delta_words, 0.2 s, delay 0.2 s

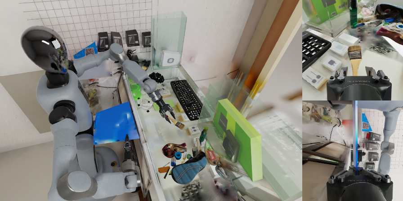R -153 948 635, -14 1 99, 0 -100 1, 4. L 154 971 783, 56 64 -52, -68 0 -73, 50. Camera 983, 0 70 71, 100 0 0

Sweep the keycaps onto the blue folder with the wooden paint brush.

R right 1 up 3 away 1 tipaway 1 close 4 L down 1 away 1 tipaway 0 close 1
